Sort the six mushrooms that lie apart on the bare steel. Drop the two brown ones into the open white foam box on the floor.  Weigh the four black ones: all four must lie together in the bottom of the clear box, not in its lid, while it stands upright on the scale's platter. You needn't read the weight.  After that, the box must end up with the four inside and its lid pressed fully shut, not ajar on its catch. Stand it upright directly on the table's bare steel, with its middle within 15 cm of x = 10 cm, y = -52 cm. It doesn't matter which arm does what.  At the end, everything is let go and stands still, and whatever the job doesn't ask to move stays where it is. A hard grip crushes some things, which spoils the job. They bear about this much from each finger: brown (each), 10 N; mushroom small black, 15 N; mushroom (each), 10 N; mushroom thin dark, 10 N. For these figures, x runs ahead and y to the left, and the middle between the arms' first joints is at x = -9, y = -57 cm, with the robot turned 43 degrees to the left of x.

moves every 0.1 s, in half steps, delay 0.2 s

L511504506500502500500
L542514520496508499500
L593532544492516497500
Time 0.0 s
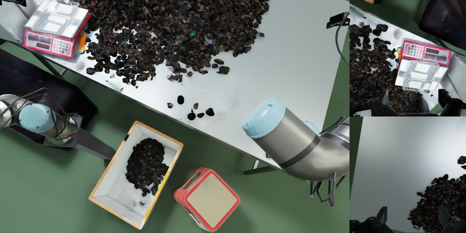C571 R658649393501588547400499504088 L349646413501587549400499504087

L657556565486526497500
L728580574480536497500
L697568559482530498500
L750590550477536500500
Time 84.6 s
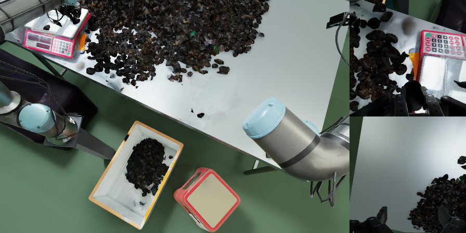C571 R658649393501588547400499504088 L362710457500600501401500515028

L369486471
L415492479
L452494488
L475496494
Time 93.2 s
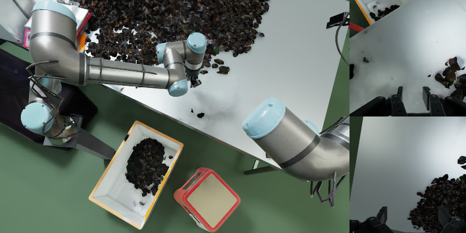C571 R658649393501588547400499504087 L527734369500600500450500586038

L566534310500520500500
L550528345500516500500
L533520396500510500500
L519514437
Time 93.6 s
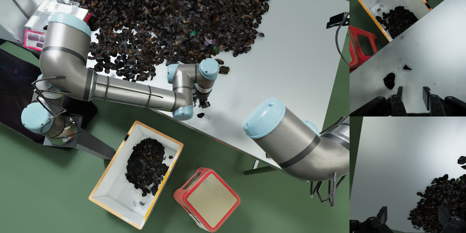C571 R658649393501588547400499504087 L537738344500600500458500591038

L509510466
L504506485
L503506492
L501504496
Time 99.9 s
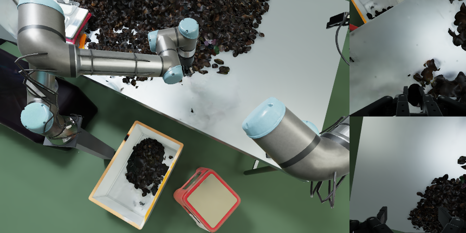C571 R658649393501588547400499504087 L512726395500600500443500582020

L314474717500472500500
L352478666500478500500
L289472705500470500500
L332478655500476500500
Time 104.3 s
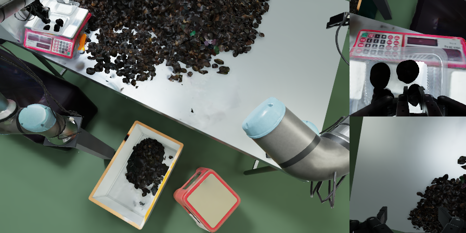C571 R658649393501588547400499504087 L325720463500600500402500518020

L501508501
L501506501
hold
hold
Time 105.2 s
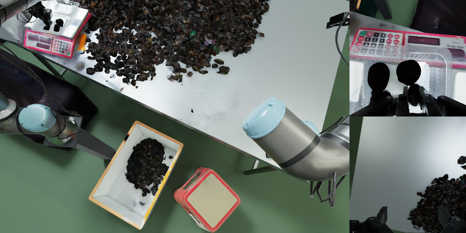C571 R658649393501588547400499504087 L325722463500600500402500517020

L500496500500500500510
L500498500500500500510
L500464500
L500434500
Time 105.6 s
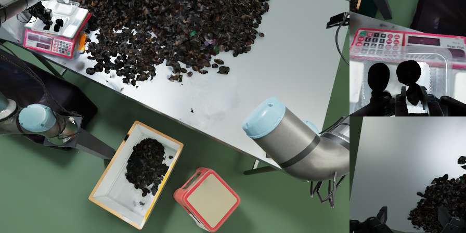C571 R658649393501588547400499504087 L325722463500600500402500517031

L527406496503500511505
L555390491504500521505
L588388487507500533505
L612392483506500541505
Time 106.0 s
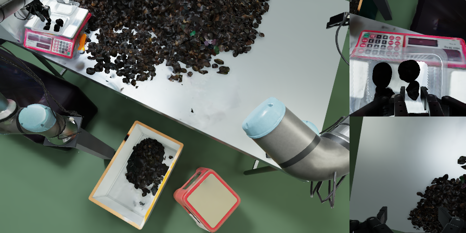C571 R658649393501588547400499504087 L328712463496600500402496517032

L622400479509500544500
L625408479508500545500
L615418478508500543500
L606426480508500540500
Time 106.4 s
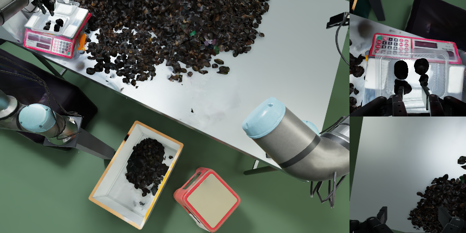C571 R658649393501588547400499504087 L342700461479598503404479517036

L588438484507500533500
L575446488507500527500
L555460491505500520500
L541470494504500516500
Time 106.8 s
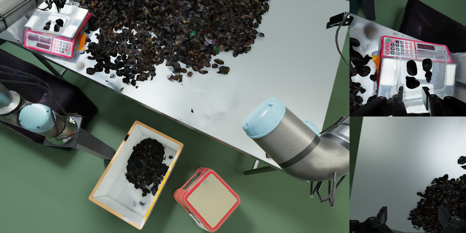C571 R658649393501588547400499504087 L353693459466594505408466516036

L527480496503500509500
L516488499503500506500
L508494500
L503498500
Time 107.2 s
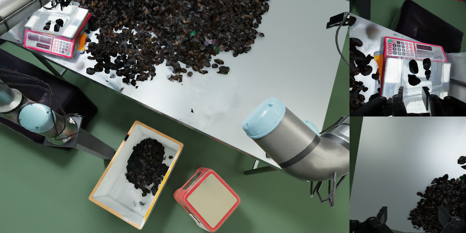C571 R658649393501588547400499504087 L357689458460592507410460516036

hold
hold
hold
hold
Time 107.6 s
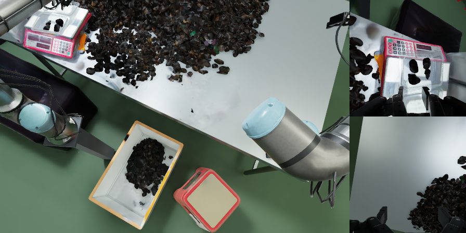C571 R658649393501588547400499504087 L358690458460591507410459515036

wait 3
L497518503
L491562508
L483618511
L473666510
L465686504
L467664498
L473620495
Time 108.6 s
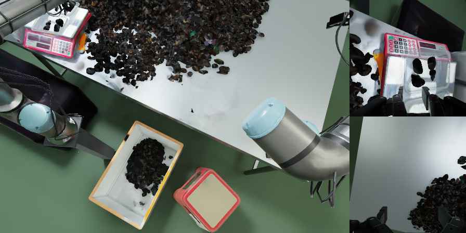C571 R658649393501588547400499504087 L356703460460591508410459515036

L482574495
L489540497
L494520497
L497510500
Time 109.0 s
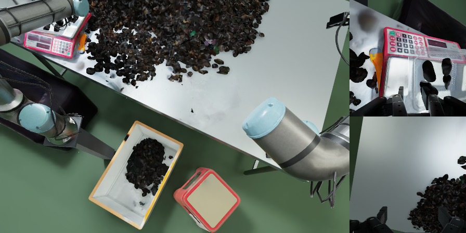C571 R658649393501588547400499504087 L353717459460591508410459515036

L499506499
hold
hold
hold
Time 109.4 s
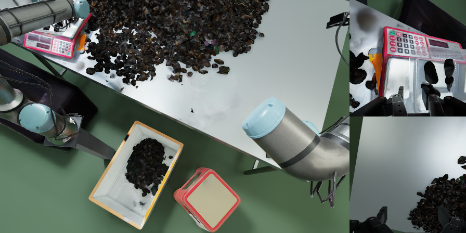C571 R658649393501588547400499504087 L352718459460591507410459515036

hold
hold
L500498500500500500464
L500498500500500500464
L500498500500500500464
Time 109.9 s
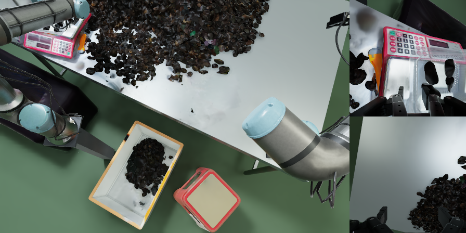C571 R658649393501588547400499504087 L352718459460591507410459516036

hold
L501498501500500500476
L501498501500500500490
L500498503500500500491
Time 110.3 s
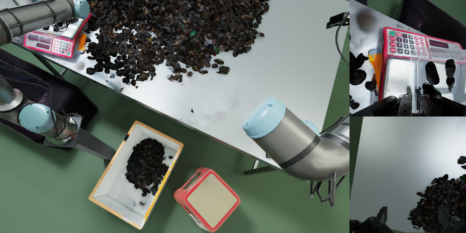C571 R658649393501588547400499504087 L352719459460591507410459516009

L501498501500500500491
L501466501
L500434500
L521400488
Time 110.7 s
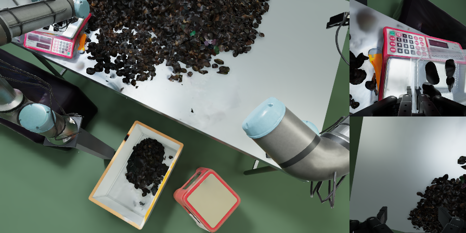C571 R658649393501588547400499504087 L352717459460591507410459516009

L544378474
L570366460
L587364449
L596362443
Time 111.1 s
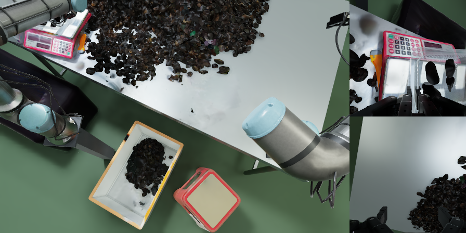C571 R658649393501588547400499504087 L355706457460591507410459516009

L601364441
L600368439
L598372441
L590384446
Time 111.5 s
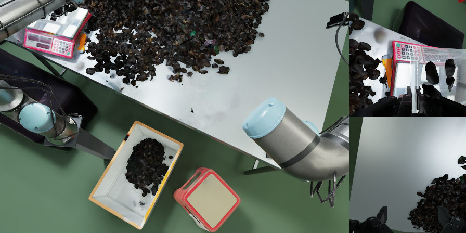C571 R658649393501588547400499504087 L367690451460591507410459516009

L583394450
L568412459
L557426464
L543444472
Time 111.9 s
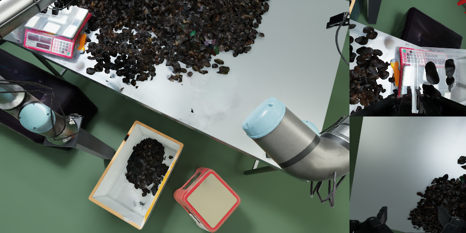C571 R658649393501588547400499504087 L379675444460591507410459516009

L533460479
L520474486
L513486493
L507492496
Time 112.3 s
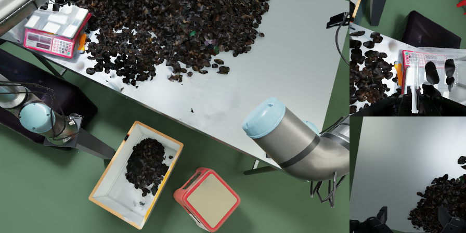C571 R658649393501588547400499504087 L383669442460591507410459516009

L503496497
hold
hold
hold
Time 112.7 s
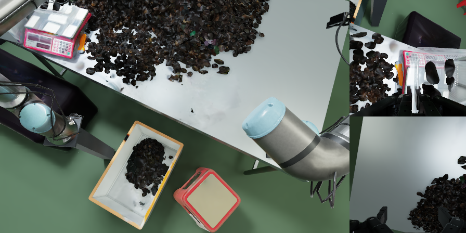C571 R658649393501588547400499504087 L384668441460591507410459516009

L503500500
L508504500499506499491
L517508500496510499491
L531512500493518496491
L544518499492526494491
L558524499489534494491
L571528498487542493491
L583534497485550493491
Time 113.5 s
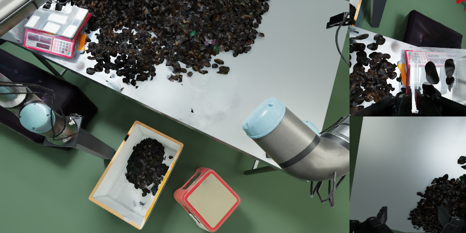C571 R658649393501588547400499504087 L387669441462592508411462524009

L595536494483556491491
L606540492482564490491
L616544488480570488491
L625546482479576487491
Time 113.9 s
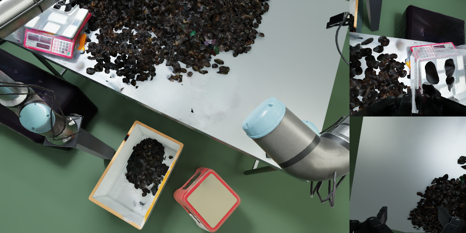C571 R658649393501588547400499504087 L399673440468594510418468548009

L633548479479584487491
L640550472480588486491
L648550468480594486491
L653550460482598484491
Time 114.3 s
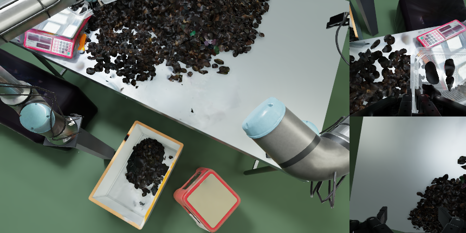C571 R658649393501588547400499504087 L413678438476597511434476571009

L658550453483602486491
L661550447485606484491
L664550439487610484491
L662550432487612484491
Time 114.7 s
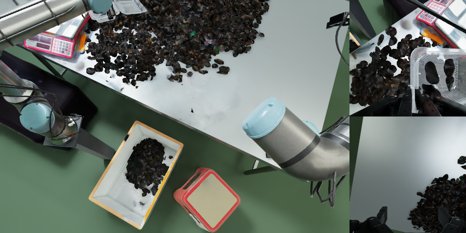C571 R658649393501588547400499504087 L432683434487599511467485593009

L662548423489614483491
L661548416492616483491
L658546410493618482491
L656544405496618482491
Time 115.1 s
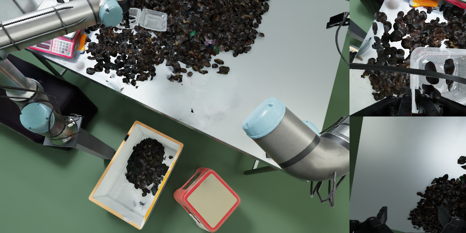C571 R658649393501588547400499504087 L451689425499600509513491599009

L651540400497616480491
L646538395500616480491
L639536390502614479491
L633534387505612479491
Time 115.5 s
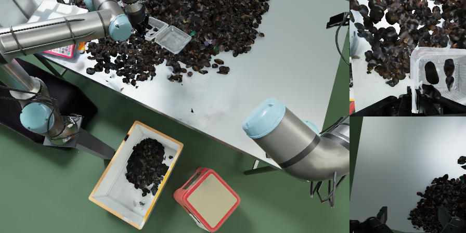C571 R658649393501588547400499504087 L472694412512599504562489578009

L625532384506610477491
L616530384507606476491
L608526384509602477491
L599524387509596477491
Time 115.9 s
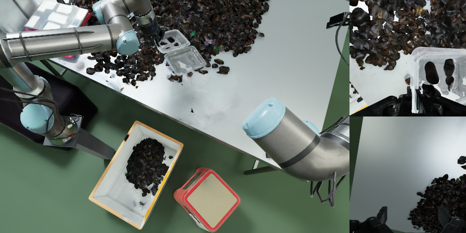C571 R658649393501588547400499504087 L488697399522597498589480542009

L591522390509592477491
L581520394509586477491
L572518399510580479491
L565516406510574479491
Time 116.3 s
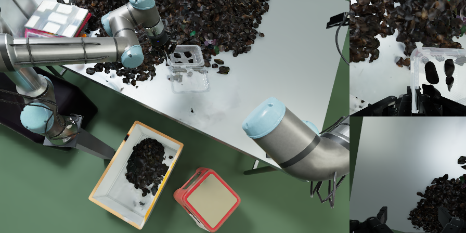C571 R658649393501588547400499504087 L498699387529595492595472509009

L556514412510566482491
L549514422509560483491
L539512431507550485491
L533512442507542487491
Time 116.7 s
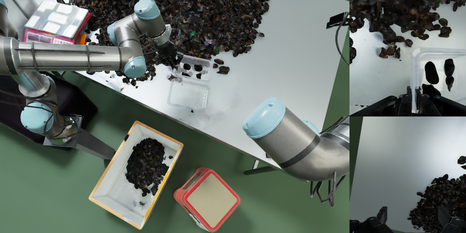C571 R658649393501588547400499504087 L506700375534593486590463477009

L523510455504534490491
L516508468504524493491
L510506479501516496491
L506506489501508499491
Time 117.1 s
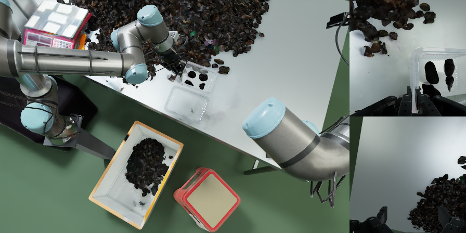C571 R658649393501588547400499504087 L510701369536592483584460464009

L503506494
L501506499
L500504500
L500504500
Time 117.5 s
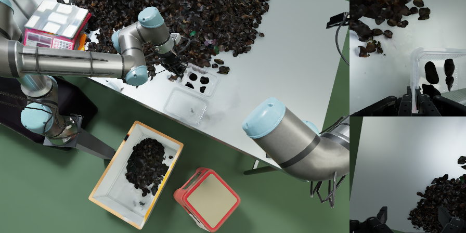C571 R658649393501588547400499504087 L510701368536591482583460461009

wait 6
L504520501
L511572503
L517644506
L515710504
L504752501
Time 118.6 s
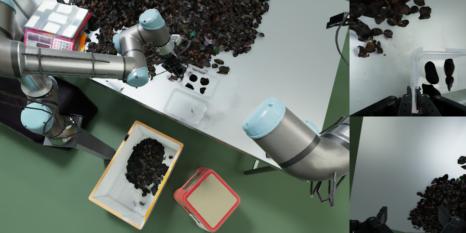C571 R658649393501588547400499504087 L511710368536592483583460460009

L497706500
L486694497
L483650497
L486604497
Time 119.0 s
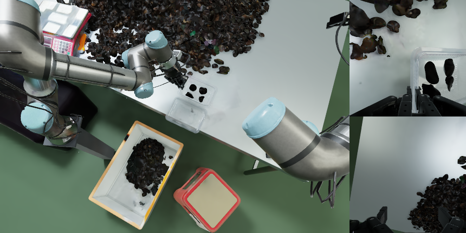C571 R658649393501588547400499504087 L512734368536592483583460460009

L490566498
L493536498
L497518500
L497508500
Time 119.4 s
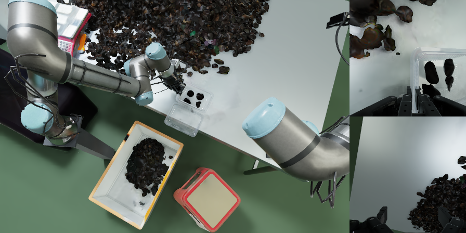C571 R658649393501588547400499504087 L511746368536592483583460460009

L499504501
hold
hold
hold
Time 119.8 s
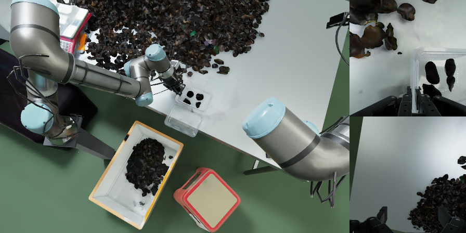C571 R658649393501588547400499504087 L510747368536591483582460460009

L500500500499500499525
L500500500499502499525
L500500500499502499525
L500498500500502500525
L500498500500500500517
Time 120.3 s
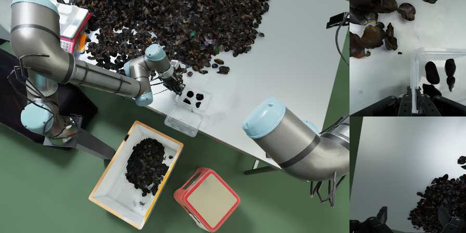C571 R658649393501588547400499504087 L510747368537591482582459460016

hold
L487464507
L473430512
L469410502513498499466
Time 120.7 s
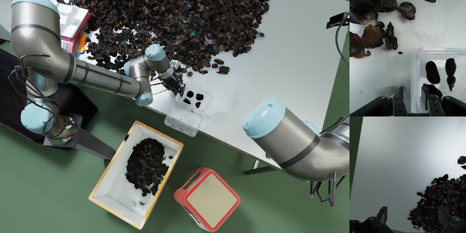C571 R658649393501588547400499504087 L510746368536591482582459460034

L468404490524496499466
L474412470540492498466
L479422453551490498490
L484430443558488499478
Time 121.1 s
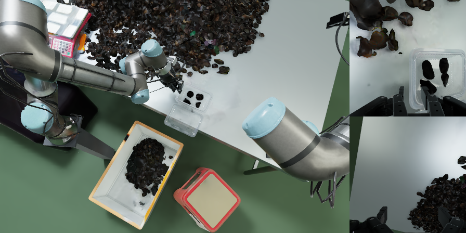C571 R658649393501588547400499504087 L506735367537592490583463458014

L490434438562488498493
L491436436564488497500
L491438433564488497500
L491438433564488497500
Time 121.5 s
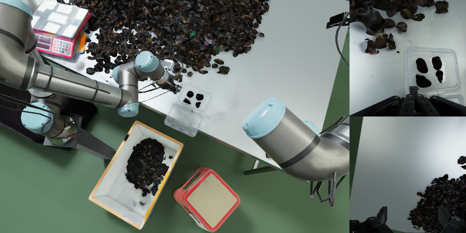C571 R658649393501588547400499504087 L505729361537592512585472455000

L491438433564488497500
L491438433564488497500
L492438435564488497500
L494442439558490497500
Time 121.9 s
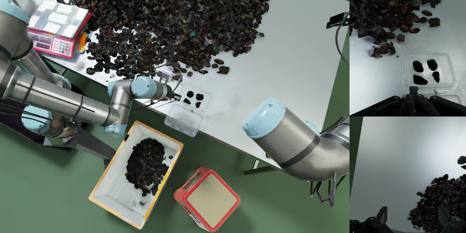C571 R658649393501588547400499504087 L504721352536584541587486453000

L495446443555490497500
L495454452547492496500
L498458458538494496500
L499468467528496498500
